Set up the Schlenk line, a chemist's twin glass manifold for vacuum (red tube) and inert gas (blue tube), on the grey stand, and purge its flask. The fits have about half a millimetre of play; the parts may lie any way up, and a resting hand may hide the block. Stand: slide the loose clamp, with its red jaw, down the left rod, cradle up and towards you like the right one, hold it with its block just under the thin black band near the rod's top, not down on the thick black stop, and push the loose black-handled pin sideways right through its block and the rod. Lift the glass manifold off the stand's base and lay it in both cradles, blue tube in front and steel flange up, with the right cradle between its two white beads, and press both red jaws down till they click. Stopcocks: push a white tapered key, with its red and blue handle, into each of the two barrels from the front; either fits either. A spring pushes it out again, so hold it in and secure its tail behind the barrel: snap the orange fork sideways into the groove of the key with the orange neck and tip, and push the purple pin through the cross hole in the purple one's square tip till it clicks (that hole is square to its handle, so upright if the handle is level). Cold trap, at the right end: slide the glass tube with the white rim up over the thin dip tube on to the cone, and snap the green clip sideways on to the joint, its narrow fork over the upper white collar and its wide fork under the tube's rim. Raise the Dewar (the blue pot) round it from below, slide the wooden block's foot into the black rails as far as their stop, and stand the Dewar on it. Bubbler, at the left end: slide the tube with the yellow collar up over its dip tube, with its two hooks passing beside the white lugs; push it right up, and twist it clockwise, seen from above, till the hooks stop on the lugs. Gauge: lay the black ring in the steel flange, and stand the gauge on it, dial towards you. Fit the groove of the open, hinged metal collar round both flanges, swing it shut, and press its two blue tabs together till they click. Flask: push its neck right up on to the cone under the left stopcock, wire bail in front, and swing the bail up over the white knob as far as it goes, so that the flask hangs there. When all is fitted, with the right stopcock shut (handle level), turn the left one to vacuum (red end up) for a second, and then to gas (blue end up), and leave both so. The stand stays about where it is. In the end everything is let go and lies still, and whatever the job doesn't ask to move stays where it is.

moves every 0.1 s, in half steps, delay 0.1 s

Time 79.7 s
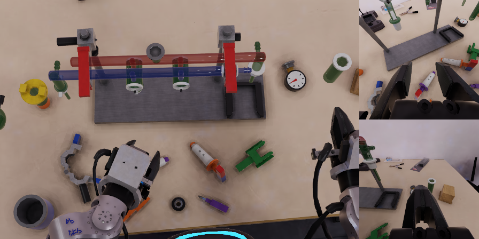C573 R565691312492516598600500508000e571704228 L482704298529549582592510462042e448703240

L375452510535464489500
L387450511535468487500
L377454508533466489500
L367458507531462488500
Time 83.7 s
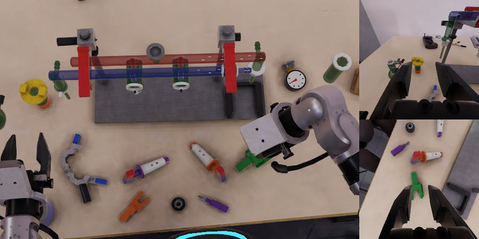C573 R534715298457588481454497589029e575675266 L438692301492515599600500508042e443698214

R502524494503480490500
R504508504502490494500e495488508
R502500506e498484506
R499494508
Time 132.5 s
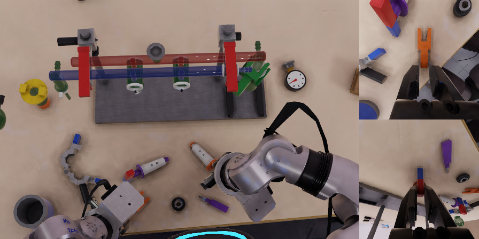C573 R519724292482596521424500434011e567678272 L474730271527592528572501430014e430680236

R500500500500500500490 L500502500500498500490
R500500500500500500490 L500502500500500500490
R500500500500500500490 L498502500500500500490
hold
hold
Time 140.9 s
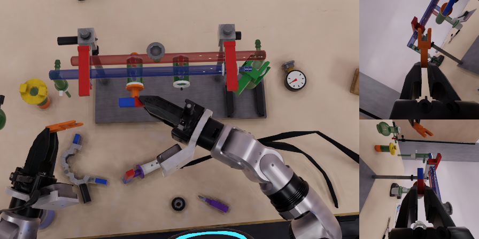C573 R484686314412499547500400498011e556700263 L448688302530481593550587501011e442698215

R502498506
R502498506
R502498506
R500498506
R502498506
R502498506
R500498506
R502498506
R502498506
R502498506
R502498506
R502498506 L487492491
R500498506 L473484482502500500490
R500498506 L488486501
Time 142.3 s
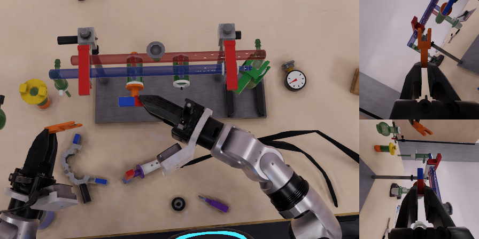C573 R484686314412499547500400498011e556700263 L447688301530481594550587501011e442698216

R502498506 L510492527506500500490
R502498506 L540510551
R502498506 L555528563
R502498506 L563538569
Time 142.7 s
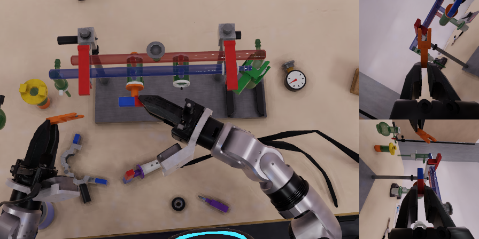C573 R484686314412499547500400498011e556700263 L452687308530477593550586505011e443700221

R502498506 L567540570
R500498506 L561540563
R502498506 L556536555
R502498506 L537526535
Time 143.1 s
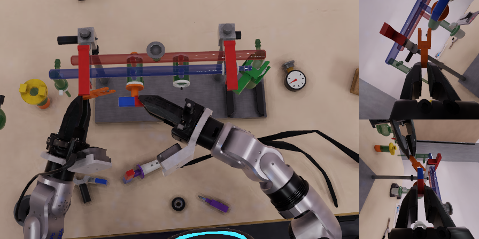C573 R484686314412499547500400498011e556700263 L462692319530478593550586504011e447704231

R502498506 L522518522
R502498506 L511508509
R502498506 L508500505
R502498506 L506498502
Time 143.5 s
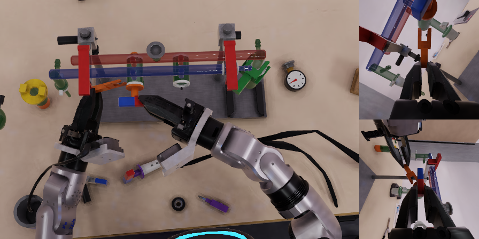C573 R484686314412499547500400498011e556700263 L465695321530480593549587503011e449705234

R502498506 L506496502
R502498506 L506496502
R500498506 L506496502
R502498506 L504498502
R502498506 L502498500
R502498506
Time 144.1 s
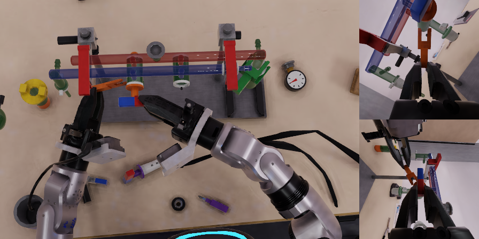C573 R484686314412499547500400498011e556700263 L465695322530479593549587503011e449705235

R502498506
R502498506
R502498506
R502498506
R502498506
R502498506
R502498506 L500500522502502498490
R502498506 L499500540
R502498506 L497506538
R502498506 L496510530
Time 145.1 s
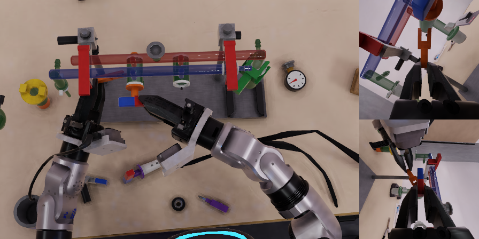C573 R484686314412499547500400498011e556700263 L466693326532477592549587505011e449704239

R502498506 L498504528
R502498506 L498502528
R502498506 L498504522
R502498506 L499504512
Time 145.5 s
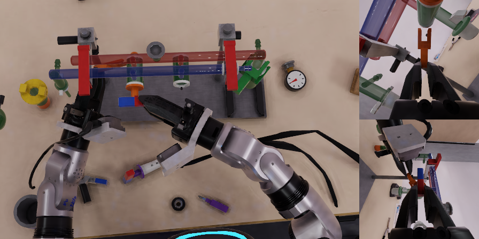C573 R484686314412499547500400498011e556700263 L465694331531478592549587504011e449703243

R502498506 L506498504
R502498506 L510494501
R502498506 L514490501
R502498506 L514492499
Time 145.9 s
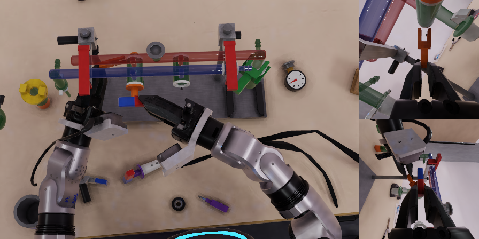C573 R484686314412499547500400498011e556700263 L467693332531478592550587504011e450703244

R502498506 L512494499
R502498506 L508496501
R500498506 L506498500
R502498506
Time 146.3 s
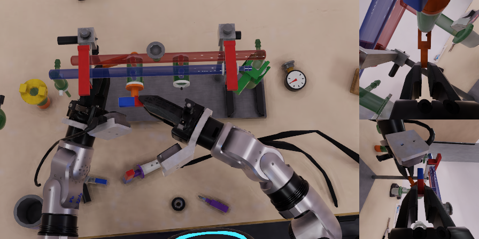C573 R484686314412499547500400498011e556700263 L468692332531478593550587504011e451703244

R501498508
R502498506
R502498506
R502498506
R502498506
R502498506
R502498506
R502498506
R502498506
R502498506
R502498506 L504498500
R502498506 L510494501
R502498506 L512492501
R502498506 L512492501
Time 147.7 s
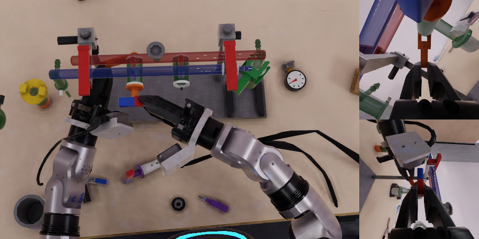C573 R484686314411499547500400498011e556700263 L470692332531478592550587503011e451704244

R502498506 L508494501
R501498508 L504498500
R502498506
R502498506
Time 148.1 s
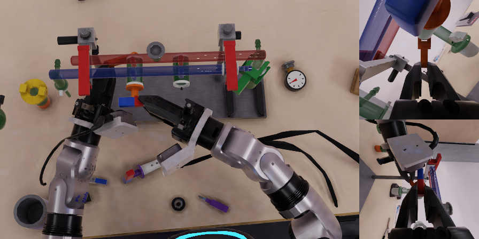C573 R484686314411499547500400498011e556700263 L470691332531479593550587503011e452704245

R502498506
R501498508
R502498506
R502498506
R502498506
R501498508
R502498506
R502498506
R501498508
R502498506 L504496500
R502498506 L508492501
R501498508 L510492501
R501498508 L512490501
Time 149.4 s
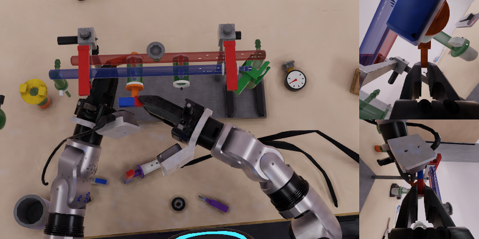C573 R484686314411499547500400498010e556700263 L472691332531478592550587504011e452704245

R502498506 L506494500
R502498506
R502498506
R502498506
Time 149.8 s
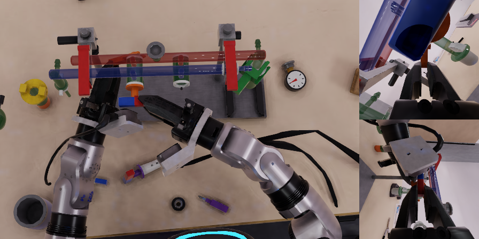C573 R484686314411499547500400498010e556700263 L472690332531479593550587503011e452704245

R502498506
R502498506
R502498506
R502498506
R502498506
R502498506
R502498506
R502498506
R502498506
R500500504498502500514
R500500502500500500512
R500498500502500500508
R498498494
R498498496
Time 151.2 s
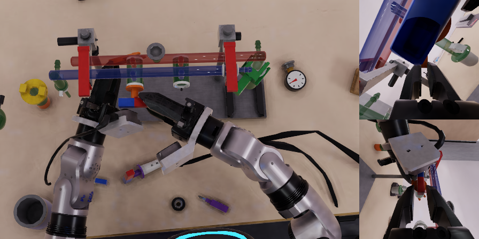C573 R484686315412499548500400499021e556700263 L473690332531479593550587503011e452704245

R498498496
R498498496
R498498496
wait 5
L500500500500500500514
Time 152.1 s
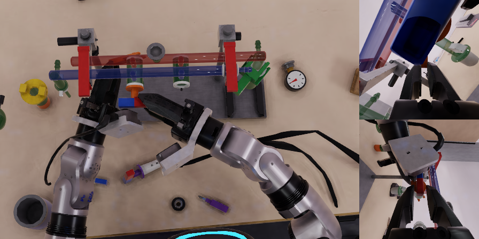C573 R484686315412499547500400498021e556700263 L473690332531479593550587503011e452704245

L500500500500500500509
L498502500500500500505
L486518503494494500500
L486518501494496500500
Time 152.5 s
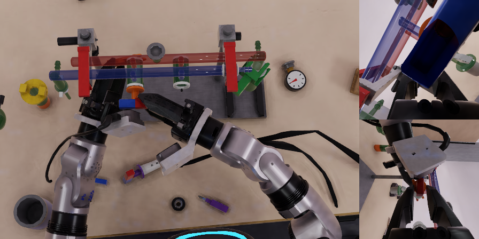C573 R484686315412499547500400498021e556700263 L474687331533476591550587505020e452704245

L490514501494496500500
L494508502
L496504502
hold
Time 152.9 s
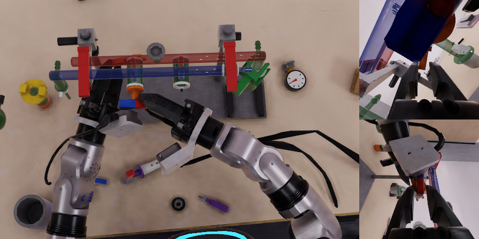C573 R484686315412499547500400498021e556700263 L473689332531478593550587504020e452704245

hold
R517500491500500500509 L493504481500500500511
R536500481500500500509 L489508463500500500511
R555504470496500502505 L484508445500502500506
